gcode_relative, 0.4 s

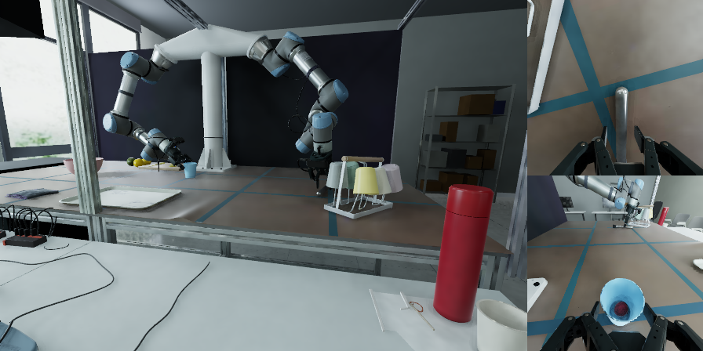R 347 1 57, 11 77 -63, 99 -15 -1, 87. L 532 769 29, -25 8 -97, -29 -96 0, 56. Camera 1677 753 282, -96 -22 -18, -22 97 0

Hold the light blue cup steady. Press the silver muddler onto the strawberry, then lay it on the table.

T1 G91 G1 X0.3 Y2.0 Z-1.7
T2 G91 G1 X-0.6 Y-0.1 Z-2.2 A0.1 B0.0 C0.1 S50.2
